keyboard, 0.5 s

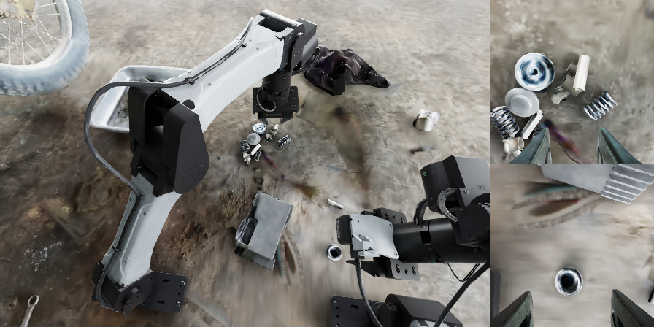R 176 452 51, -50 87 5, 8 -2 100, 53. L 49 470 366, 3 99 11, 100 -2 -3, 34. Camera 562, -5 89 45, 100 5 0

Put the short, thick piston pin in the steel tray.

L> d9 f18 w17 i2 e9
